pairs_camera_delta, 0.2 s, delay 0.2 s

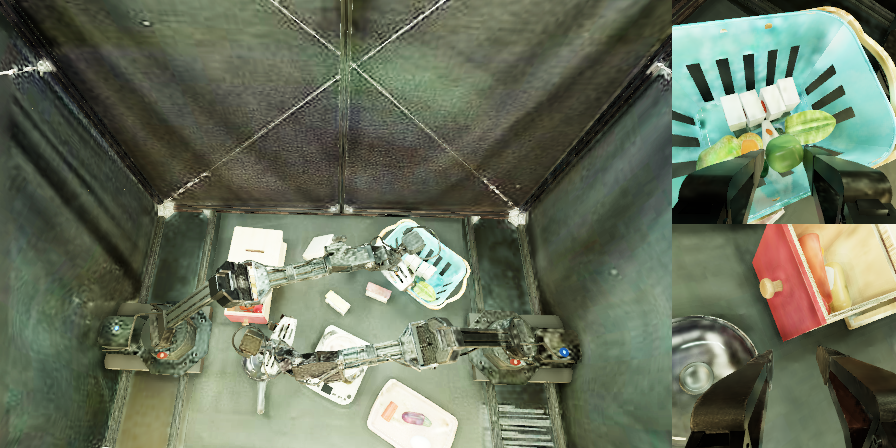R -188 293 1138, -50 -19 84, 38 -92 2, 34. L 200 136 1180, 57 25 78, 46 69 -56, 32. Camera 1259, 0 -43 -90

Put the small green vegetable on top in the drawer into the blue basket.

R: position x=+0 y=+0 z=+0 rotation rx=+0.0 ry=-0.1 rz=+0.1 grip=-1 | L: position x=+14 y=+0 z=+6 rotation rx=+0.4 ry=+2.3 rz=-1.7 grip=-32
